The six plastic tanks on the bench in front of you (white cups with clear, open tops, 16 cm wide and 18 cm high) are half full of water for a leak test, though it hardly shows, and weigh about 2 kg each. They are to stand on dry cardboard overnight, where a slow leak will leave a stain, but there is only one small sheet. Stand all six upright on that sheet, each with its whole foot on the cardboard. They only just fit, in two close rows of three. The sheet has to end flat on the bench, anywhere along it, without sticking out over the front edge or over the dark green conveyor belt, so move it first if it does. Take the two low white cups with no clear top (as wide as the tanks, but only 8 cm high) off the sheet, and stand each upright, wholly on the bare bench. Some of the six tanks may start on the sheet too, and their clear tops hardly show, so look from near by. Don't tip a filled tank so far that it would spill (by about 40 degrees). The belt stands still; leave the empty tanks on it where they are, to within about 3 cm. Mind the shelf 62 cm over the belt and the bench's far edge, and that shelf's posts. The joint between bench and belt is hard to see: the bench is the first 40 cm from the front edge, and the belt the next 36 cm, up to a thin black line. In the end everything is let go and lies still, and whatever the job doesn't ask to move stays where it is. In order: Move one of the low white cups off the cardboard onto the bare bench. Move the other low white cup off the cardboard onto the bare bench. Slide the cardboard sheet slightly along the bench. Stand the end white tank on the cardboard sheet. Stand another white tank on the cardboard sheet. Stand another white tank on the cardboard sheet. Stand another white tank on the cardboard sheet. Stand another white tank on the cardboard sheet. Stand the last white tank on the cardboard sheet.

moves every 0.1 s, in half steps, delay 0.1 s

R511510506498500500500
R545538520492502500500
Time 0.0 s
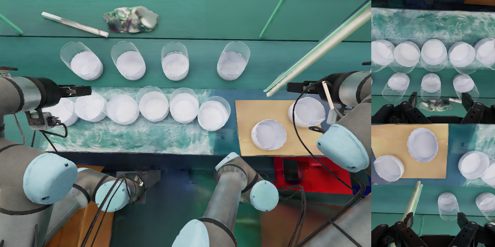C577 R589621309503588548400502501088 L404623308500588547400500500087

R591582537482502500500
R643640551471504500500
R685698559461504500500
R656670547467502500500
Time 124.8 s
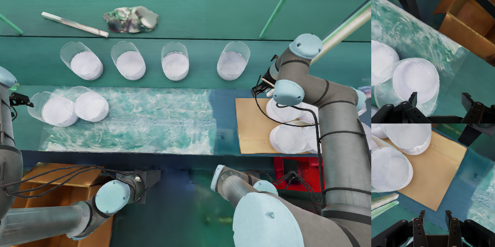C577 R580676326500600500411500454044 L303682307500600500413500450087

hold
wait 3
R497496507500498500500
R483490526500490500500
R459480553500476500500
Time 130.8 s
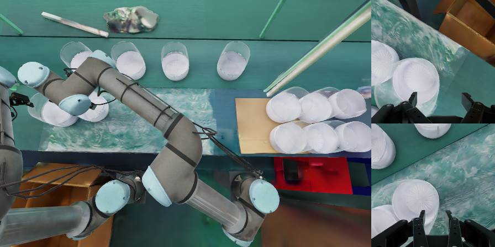C577 R378685315494600504589507454044 L303682307500600500413500450087

R502546502497500495500
R502538500497500495500
R502538500497500495500
R502538500497500495500
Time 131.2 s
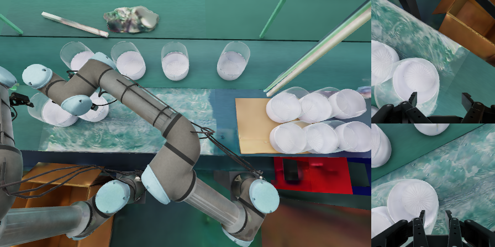C577 R378690315496600503589504454044 L303682307500600500413500450087

R500538500497500495500
R500538500497500495500
R500536500497500495500
R500528500
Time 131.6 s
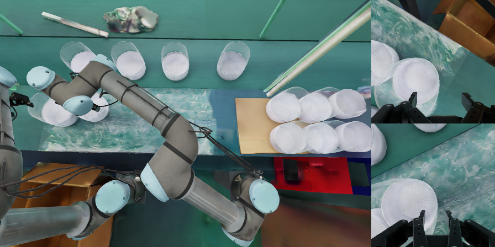C577 R378694315498600501589502454044 L303682307500600500413500450087

R500524500
R500522500
R500516500498500498460
R500512500498500498460
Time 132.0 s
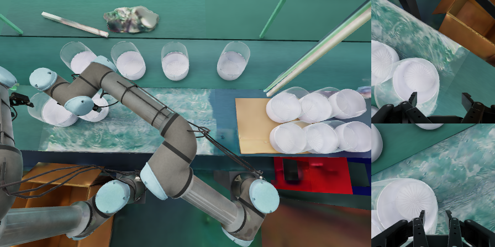C577 R378697315500600501589501454044 L303682307500600500413500450087

R500508500498500498460
hold
R500502502500500500468
R500500502500500500483
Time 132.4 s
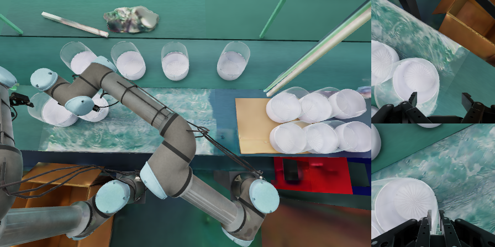C577 R378698315501600500589499454012 L303682307500600500413500450087

R500500500500500502488
R500500500500500502488
R500500500500500502488
hold
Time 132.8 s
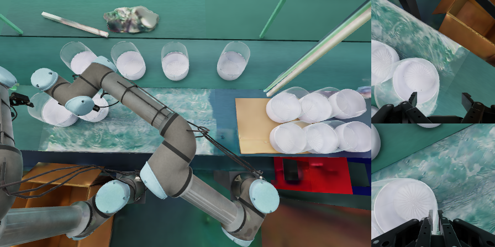C577 R378699315500600500589500454012 L303682307500600500413500450087

hold
hold
hold
R498488500
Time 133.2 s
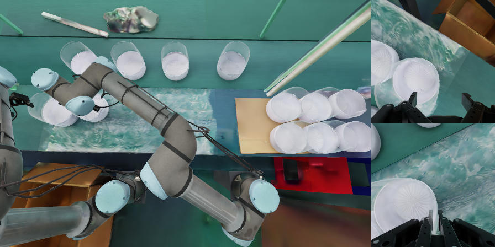C577 R378699315500600500589500454012 L303682307500600500413500450087

R498478500
R502476500
R504476499
R504476499
R506476499
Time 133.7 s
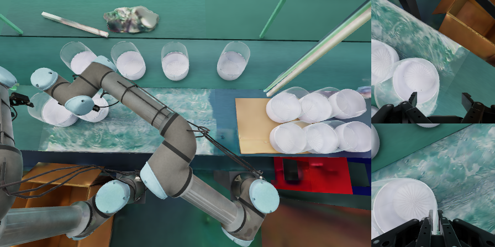C577 R379698314501600499589499454012 L303682307500600500413500450087

R506474499
R504476499
R504476499
R504478499
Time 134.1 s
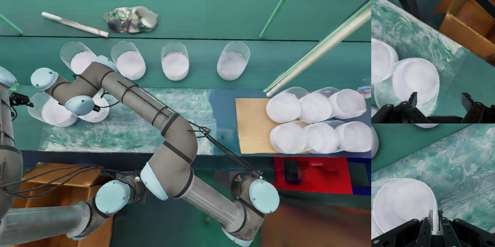C577 R380697314501600499589498454012 L303682307500600500413500450087

R504478499
R504478499
R504478499
R504478499
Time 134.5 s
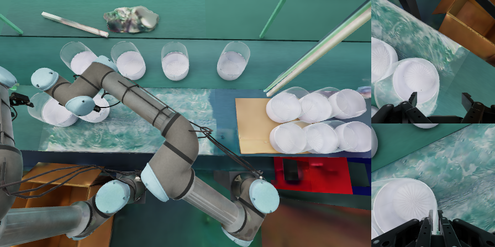C577 R380697313501600499589498454012 L303682307500600500413500450087

R504478499
R504478501
R504478501
R502478502
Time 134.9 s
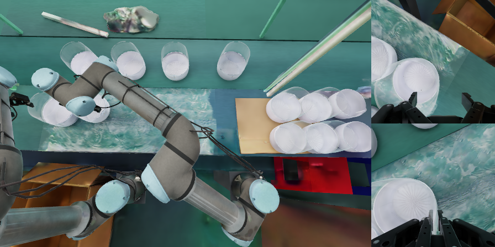C577 R381697313501600499589498454012 L303682307500600500413500450087

R500480502
R498480502
R498482502
R498482502
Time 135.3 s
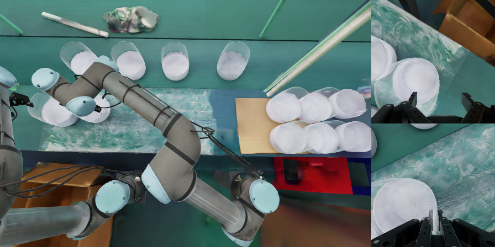C577 R382696313501600499589499454012 L303682307500600500413500450087

R498484502
R498486502
R498492500
hold
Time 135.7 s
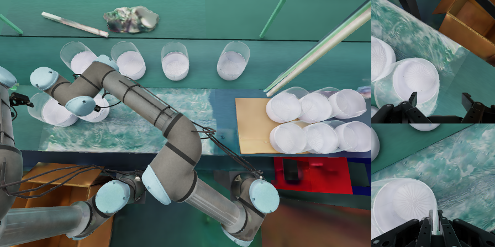C577 R381694313500600500589500454012 L303682307500600500413500450087

hold
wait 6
R500504500
R500504500
R505504503500504498490
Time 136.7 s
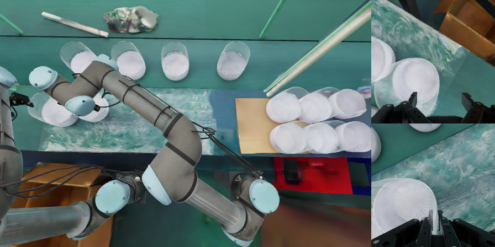C577 R381694313500600500589500454012 L303682307500600500413500450087

R521498512500512498490
R543492524500526500490
R573486539500542500490
R606476550502558500490
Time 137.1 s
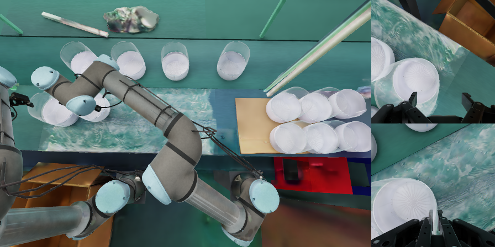C577 R384694314501600499586499448011 L303682307500600500413500450087

R635470555502572500490
R665474553502584500490
R689476546502594500490
R708482532502600502490
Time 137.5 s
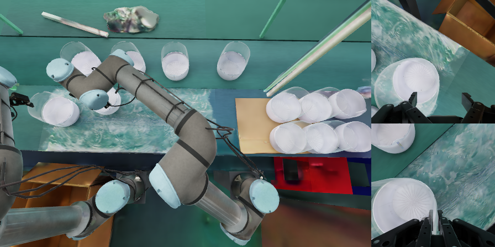C577 R401692321501600499566499425011 L303682307500600500413500450087

R720490518502604502490
R722498501502602502490
R717504486500598500490
R705510474500590500490
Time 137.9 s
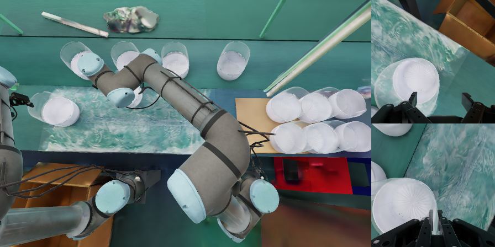C577 R426691323500600500529500404011 L303682307500600500413500450087

R681514466500580500490
R650514464500566500490
R610512470502550500490
R573508479502532500490
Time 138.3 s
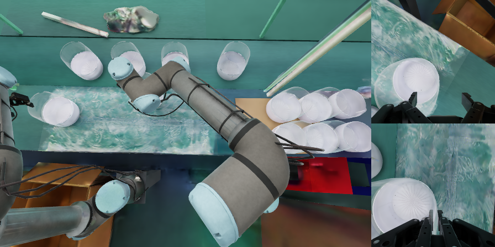C577 R447693319500600499497499400011 L303682307500600500413500450087

R542504488502518500490
R524500495502510500490
R514498497
R508496500
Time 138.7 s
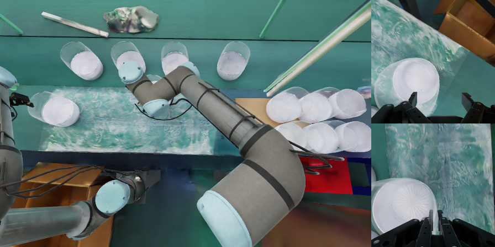C577 R452694318501600500490500401011 L303682307500600500413500450087

R506496501
R504496501
hold
hold
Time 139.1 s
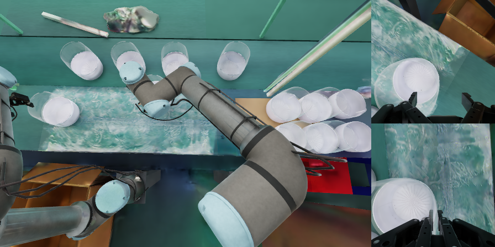C577 R452693318501600500489500401011 L303682307500600500413500450087

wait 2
R511498504498502500490
R547486513498508500490
R603470525498520500490
R667452532500532500490
R735438533500546500490
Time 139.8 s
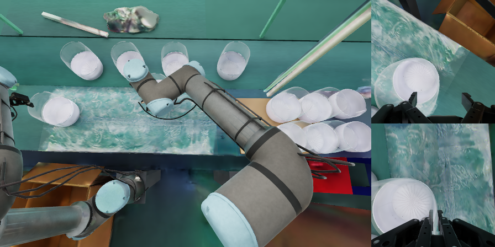C577 R460691320500600500484500401011 L303682307500600500413500450087

R698450524500540500490
R740448508500550500490
R772450483500558500490
R722462480498548500490
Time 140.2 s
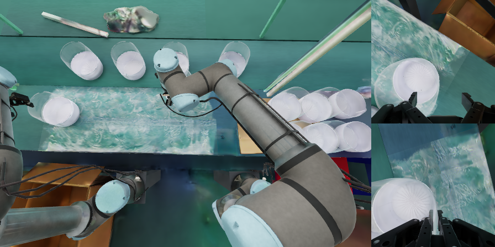C577 R484684323500600500468500405011 L303682307500600500413500450087

R756466453498558500490
R770478422498566500490
R716486429500554500490
R727498398500562500490
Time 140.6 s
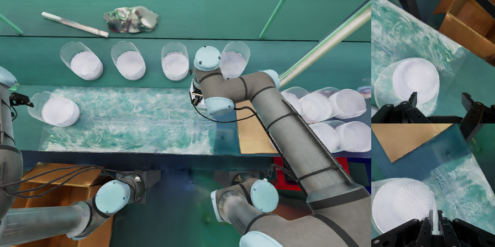C577 R515679319500600500446500416011 L303682307500600500413500450087

R721514371500568500490
R672518391500556500490
R668534369498562500490
R651548358498564500490
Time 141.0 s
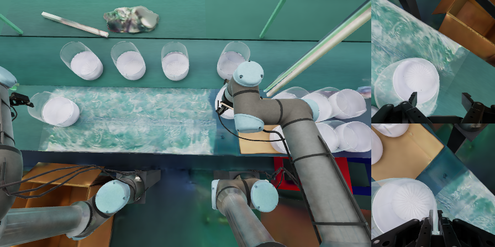C577 R544680304500600501424501435011 L303682307500600500413500450087

R641564348498568500490
R623576347498568502490
R597578361500562502490
R569574384500552502490
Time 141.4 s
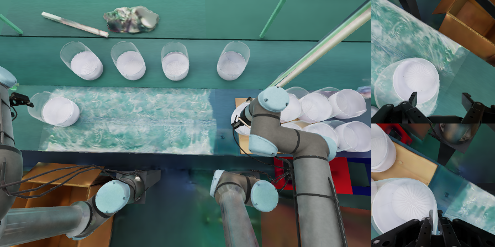C577 R561687286500600500409500458011 L303682307500600500413500450087

R544558416500540500490
R526540448498526500490
R513524471498514500490
R507514484498508500490
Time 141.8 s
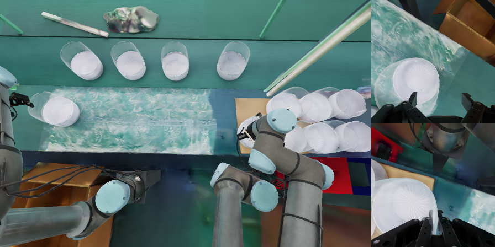C577 R566693277500600500404500473011 L303682307500600500413500450087

R502508491
R501506496
R500504498
hold
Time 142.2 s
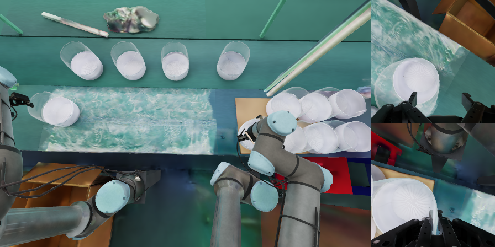C577 R567694276500600500403500474011 L303682307500600500413500450087

hold
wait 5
R504498497
R507498493
R510498490
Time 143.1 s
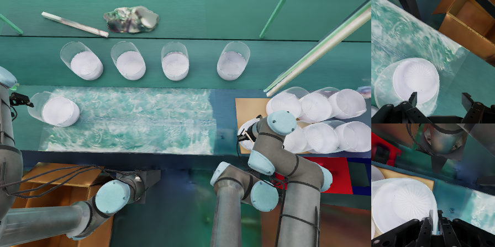C577 R567694276500600500403500474011 L303682307500600500413500450087

R512500489
R512502489
R511502492
R509504492
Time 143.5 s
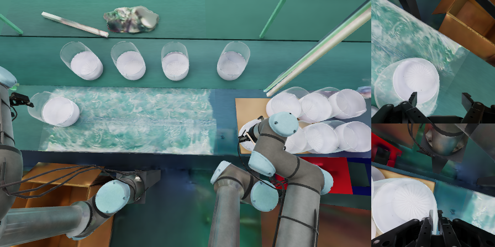C577 R568694275500600500403500474011 L303682307500600500413500450087

R507504493
R507506493
R505506495
R505506495
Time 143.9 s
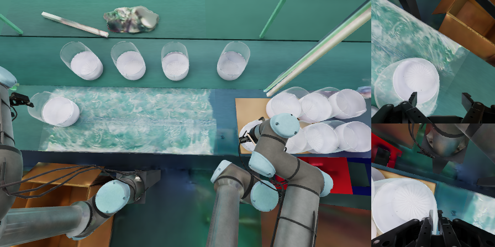C577 R569695274500600500403500474011 L303682307500600500413500450087

R505506495
R505506497
R505506497
R505506497
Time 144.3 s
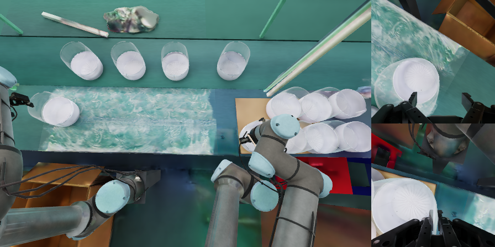C577 R569695273500600499403500474011 L303682307500600500413500450087

R504508497
R504508497
R502508500
R502508500
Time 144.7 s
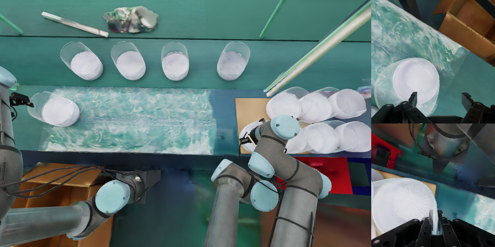C577 R570696273500600499403500474011 L303682307500600500413500450087

R502508500
R502506500
R502504500
hold
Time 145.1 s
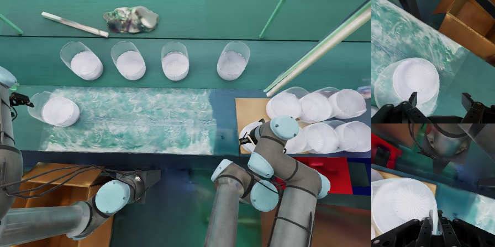C577 R570697273500600500403500474011 L303682307500600500413500450087

hold
hold
R500500502500500500533
R500500500500500500533
R500498500500500500533
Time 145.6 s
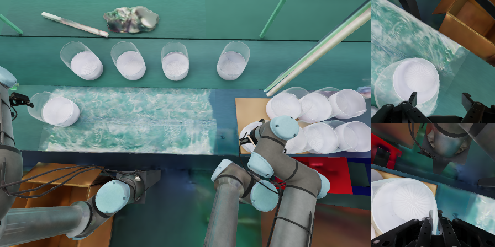C577 R570697273500600500403500475011 L303682307500600500413500450087

R500498500500500500533
R496498499500500502524
R496496499500500502509
R498484498
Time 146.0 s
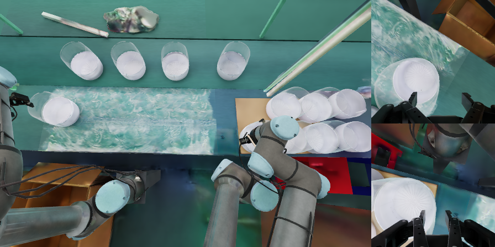C577 R570697273500600500403500475044 L303682307500600500413500450087

R498474498
R500464500
R500456500
R500458500
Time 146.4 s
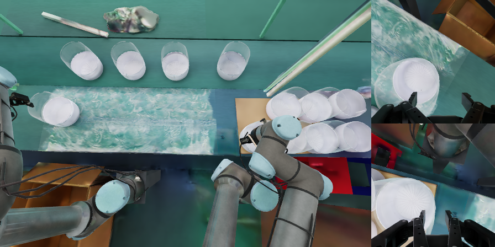C577 R570694273500600500403500475044 L303682307500600500413500450087

R500456500
R500456500
R500454500
R500452498
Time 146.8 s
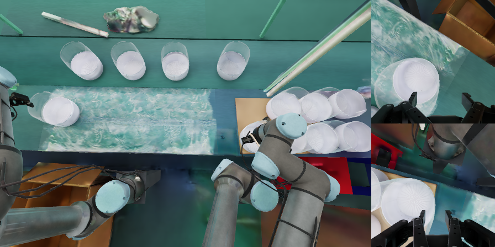C577 R570689273500600500403500475044 L303682307500600500413500450087

R500458498
R500456498
R500456500
R500454500
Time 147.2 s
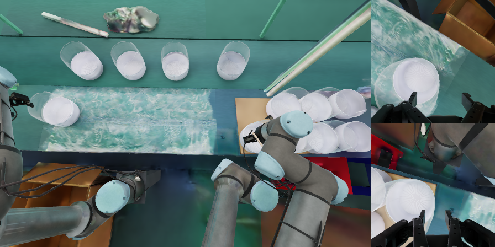C577 R570683273500600500403500475044 L303682307500600500413500450087

R500452500
R500458500
R500468500
R500480498
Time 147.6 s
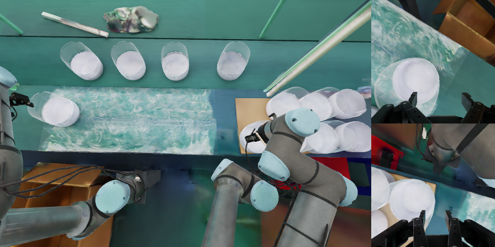C577 R570678273500600500403500475044 L303682307500600500413500450087

R498490498
R498494498
R500498500
hold
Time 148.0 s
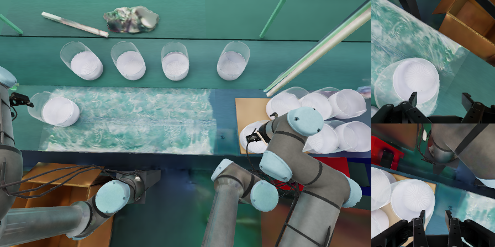C577 R570676273500600500403500475044 L303682307500600500413500450087

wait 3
R510494508500502500500
R538478529500508500500
R587454560500520500500
R649430595500532500500
R719414620500546500500
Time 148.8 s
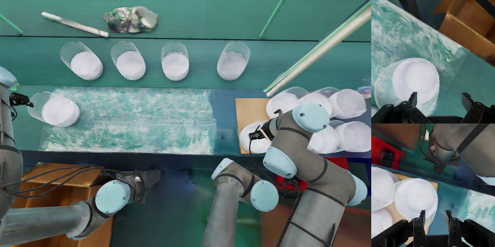C577 R574674276500600500402500478044 L303682307500600500413500450087

R691430599500538500500
R747432602500546500500
R691454570500534500500
R752456570500542500500
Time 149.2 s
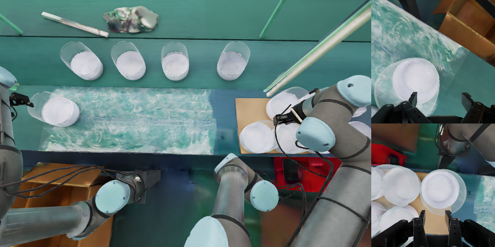C577 R602663290500600500400500497044 L303682307500600500413500450087

R697472549500532500500
R765476543500542500500
R707486526500532500500
R767496512500540500500
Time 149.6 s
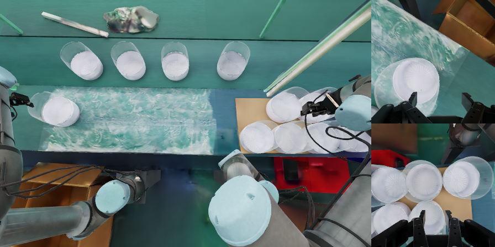C577 R629660297500600500401500512044 L303682307500600500413500450087

R707500504500530500500
R750512487500536498500
R769522467500538498500
R718522469500530498500
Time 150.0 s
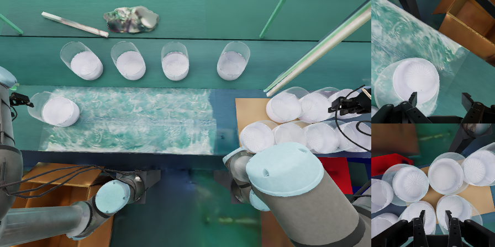C577 R657660297500600500404500526044 L303682307500600500413500450087

R708526457500530500500
R661524460500522500500
R612518470500516500500
R569512480500510500500
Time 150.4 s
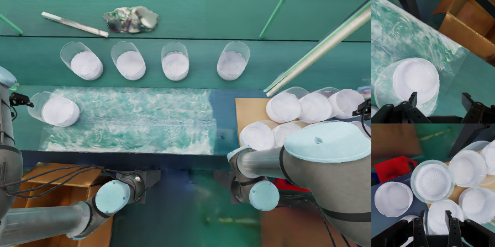C577 R681663293500600500407500537044 L303682307500600500413500450087

R538508488
R519504494
R509502496
R506502499
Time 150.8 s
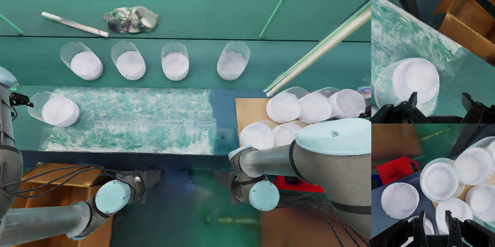C577 R685663291500600500408500539044 L303682307500600500413500450087

hold
hold
hold
hold
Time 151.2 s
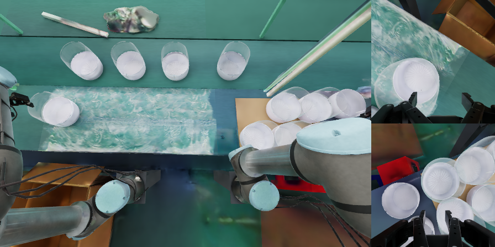C577 R686664291500600500408500540044 L303682307500600500413500450087

hold
L500504500500500500460
L500508500500500500460
L500510498500500500460
L500514498
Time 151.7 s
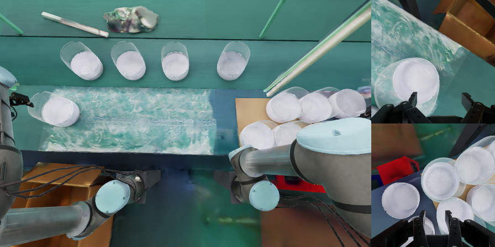C577 R686664291500600500408500540044 L303682308500600500413500450077

L500516498500500498467
L500516498500500500483
L500516498
L500518498
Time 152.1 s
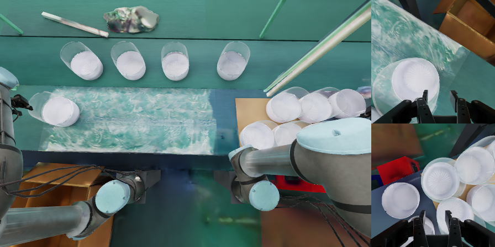C577 R686664291500600500408500540044 L303684307500600500413500450045

L500526498
L500534498
L500542498
L500546498
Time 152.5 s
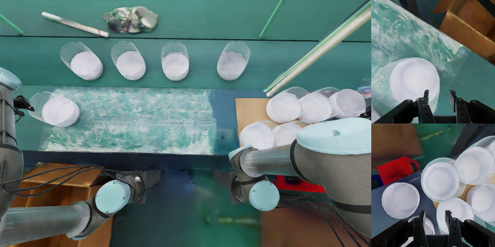C577 R686664291500600500408500540044 L303687307500600501413500450044

L500538498
L500538498
L500536498
L500536498
